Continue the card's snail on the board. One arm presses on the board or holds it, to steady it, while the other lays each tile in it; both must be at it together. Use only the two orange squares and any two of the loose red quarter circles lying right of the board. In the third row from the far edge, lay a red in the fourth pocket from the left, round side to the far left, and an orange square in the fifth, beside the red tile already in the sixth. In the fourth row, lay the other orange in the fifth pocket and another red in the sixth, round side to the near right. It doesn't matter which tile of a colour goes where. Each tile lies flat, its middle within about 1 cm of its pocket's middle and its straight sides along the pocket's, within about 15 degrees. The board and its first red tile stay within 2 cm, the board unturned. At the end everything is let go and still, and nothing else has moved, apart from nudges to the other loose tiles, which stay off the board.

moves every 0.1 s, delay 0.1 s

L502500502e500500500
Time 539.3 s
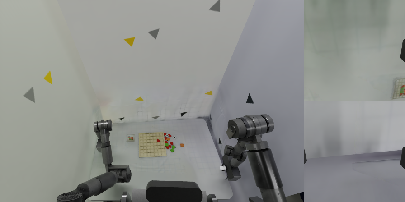C550 R622791340501600501500499600080e605635340 L412789384500600501504499600080e436762327

R500499504 L509502508501500500500e499501500
R500499504 L517503514502500500500e499502499
R500499503 L526505518503500500500e498502499
L535507520503500499500e498503498
L542509518502500498500e497503498
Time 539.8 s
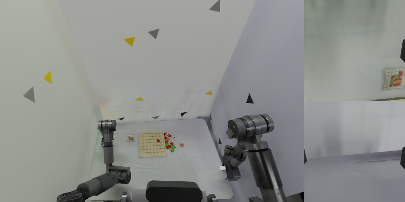C550 R622791340501600501500499600080e605635340 L424790391503600505501495600080e435763327

L549511515502499498500e497504498
L553514510501499497500e497504497
L555516504499499496500e498503498
L554517498498498496500e498503498
L552517493497499497500e498503498
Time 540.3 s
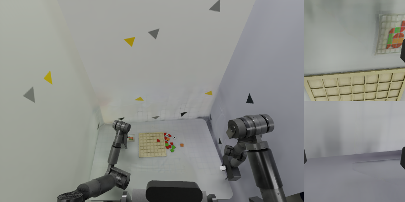C550 R622791340501600501500499600080e605635340 L453797396511599506496494600080e434764326

L547517488496499497500e499503498
L537516487496498498500e499503498
L527513489497499499500e499502498
L516508492e500502498
L506504497e500501499
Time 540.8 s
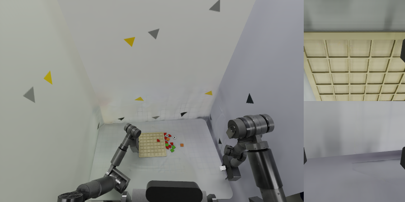C550 R622791340501600501500499600080e605635340 L471803390514599501493500600080e433765325

L501502499
hold
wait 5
L503508506e499498502
L509524516e498496505
L508527517e497496506
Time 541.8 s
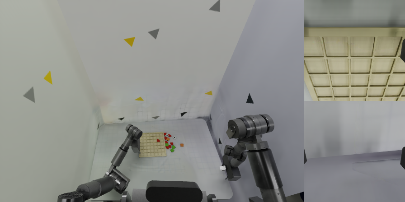C550 R622791340501600501500499600080e605635340 L473808393515599501493500600080e433765326

L502513507e498498503
L500501502
hold
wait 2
R496502506502502501500e500502501
R484508523506506502500e499507504
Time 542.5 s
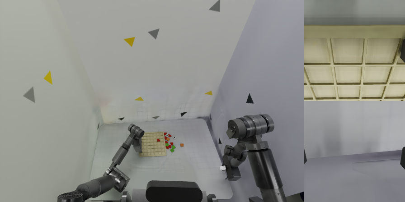C550 R621791340501600502500498600080e605636340 L474811395514599501493500600080e433764327

R469513545511512504500e495513508
R455516563515518507500e495519511
R443516576518524510500e495524514
R436514581519530513500e495529516
R433510581518536515500e494533516
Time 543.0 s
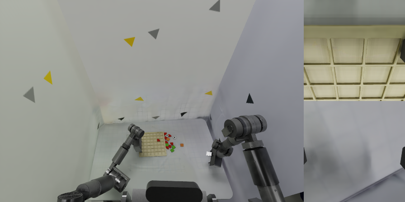C550 R598798378495594534543471586080e603646346 L474811395514599501493500600080e433764327

R437507573516541517500e493536516
R444505562513546519500e492539515
R453506545509548519500e492540513
R461508530505549519500e492540511
R468512512500549518500e492539509
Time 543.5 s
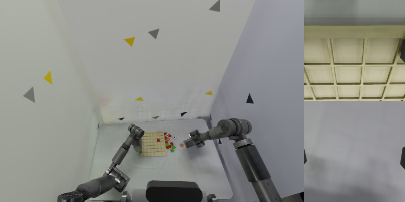C550 R574800408507583555596479520080e600663352 L474811395514599501493500600080e433764327

R475514498496547516500e492537506
R478516486494543514500e492534504
R480514480492537511500e493530503
R482512477491530508500e494525501
R486509481493522506500e495518501
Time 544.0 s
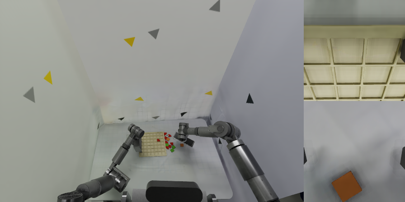C550 R563806405524591534582500443080e597680355 L474811395514599501493500600080e433764327

R490505488496512504500e497510500
R496502495499504501500e499504500
hold
hold
hold
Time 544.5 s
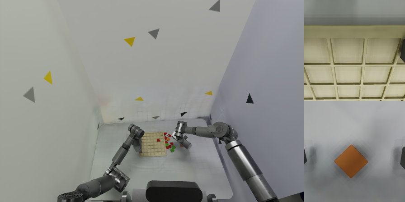C550 R559808401524594525572500430080e595684355 L474811395514599501493500600080e433764327

hold
R500500500500500500460
R501500500500500500460
R500500500500500500477
R500500500500500500493
hold
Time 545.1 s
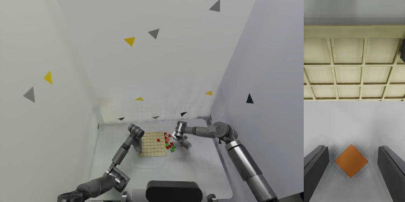C550 R559808401524594525572500430039e595685355 L474811395514599501493500600080e433764327

hold
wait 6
R500503502e499505500
R500510504500499498500e496514500
R500512503e495516500
R499507499e497509500
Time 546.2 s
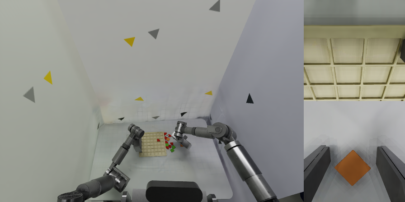C550 R560811402526593526572499431039e595687355 L474811395514599501493500600080e433764327

R500502499
hold
hold
hold
R500500500500500499484
R500500500500500499484
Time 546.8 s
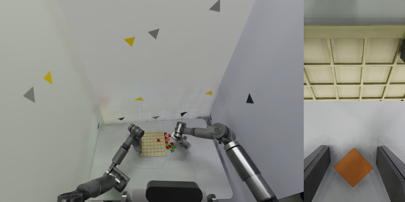C550 R560811402526593526572499431033e595688355 L474811395514599501493500600080e433764327

R499501499500500500495
hold
hold
hold
R500496500
R500493500
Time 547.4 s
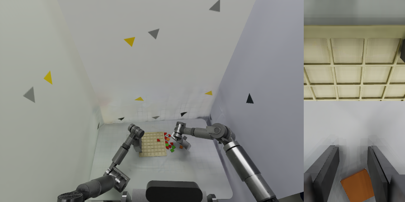C550 R560811402527593525572498431024e594688355 L474811395514599501493500600080e433764327

R500481501
R500471501e512485501
R500480502e510493501
R499495501
hold
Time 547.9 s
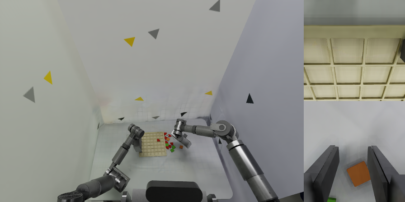C550 R559802402527593526572499431024e597684355 L474811395514599501493500600080e433764327

hold
hold
R500500500500500500509
R500499500500500500509
hold
hold
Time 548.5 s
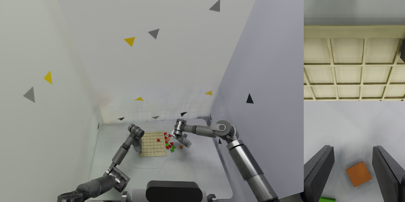C550 R559802402527593526572498431032e597684355 L474811395514599501493500600080e433764327

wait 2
R499501501500497500500e500499500
R497503504500490501500e501496500
R494505507501482501500e503491500
R494506509502474501500e504488500
R493506507501468500500e505484499
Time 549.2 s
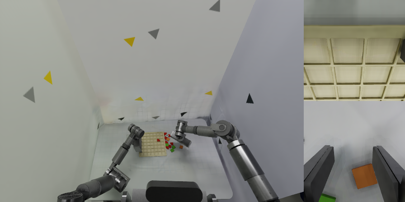C550 R556804404519593531585500448032e598681355 L474811395514599501493500600080e433764327

R495506503501465500500e505482499
R497506499502464500500e505480498
R501504494502465499500e505481498
R502503489501466499500e505482498
R506501488502470499500e504483497
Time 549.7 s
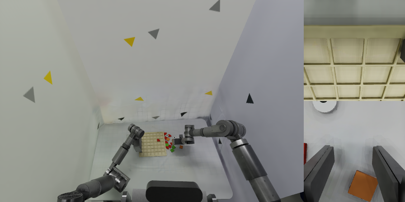C550 R552808402491592538598501521032e601672354 L474811395514599501493500600080e433764327

R508500487502476499500e503485497
R507499489501482499500e502489498
R505499494500490499500e501493499
R503500498e501498500
hold
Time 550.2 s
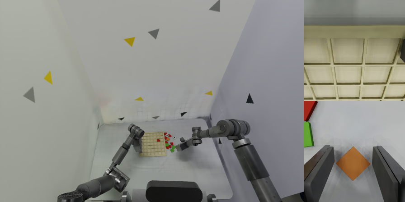C550 R555808397481592535588500547032e602666354 L474811395514599501493500600080e433764327

hold
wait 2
R499502500501500501500e498501500
R498506499502499502500e495503500
R497507498502499502500e494504500
R498504498e497503500
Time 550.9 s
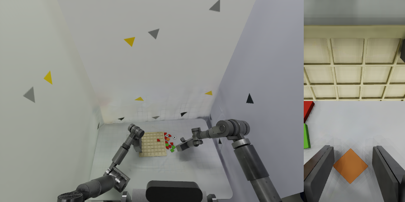C550 R555809398479590538589501546032e601667354 L474811395514599501493500600080e433764327

R499501499
hold
hold
hold
R500502500e498501500
R499504502499500499500e495503500
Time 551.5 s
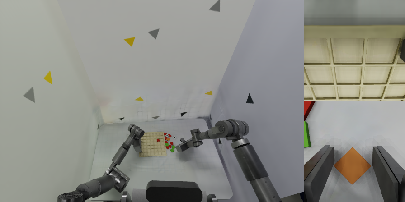C550 R555810397479590537588501547032e601667354 L474811395514599501493500600080e433764327

R499504502e495503500
R499502502e497501500
hold
hold
hold
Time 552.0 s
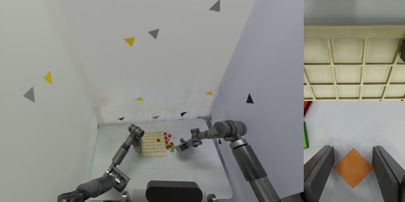C550 R554811398480591536588501547032e599668354 L474811395514599501493500600080e433764327

hold
R501500500e499499500
R501501499498500498500e497499499
R500501499497500497500e496499499
Re497499499
Re498499500
hold
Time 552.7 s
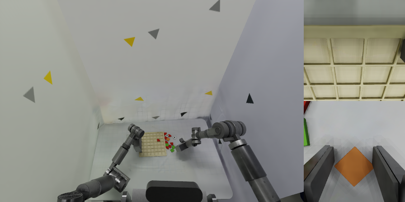C550 R554811397482592534588500547032e598668354 L474811395514599501493500600080e433764327

hold
hold
hold
hold
R500499501500500500491
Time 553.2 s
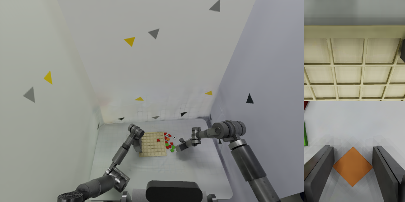C550 R554811397482592534588500547032e598668354 L474811395514599501493500600080e433764327

R500499500500500500491
R500500500
hold
hold
R500496500500500500506
R500493500
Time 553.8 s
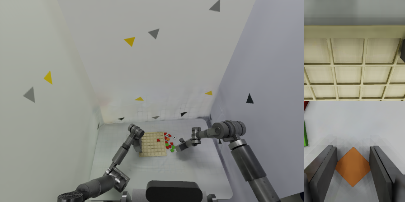C550 R554811398482592534588500547027e599668354 L474811395514599501493500600080e433764327

R500489501e517497501
R500487501e521497502
R499492501
R500498501
hold
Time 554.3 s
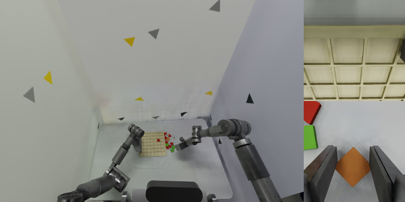C550 R554807398482592534588500547027e603667354 L474811395514599501493500600080e433764327

hold
R495500500500499500500e502503501
R479500501501495501500e501510502
R458500503502491502500e497519504
R442499505503489502500e494527504
R431497506504487503500e491534504
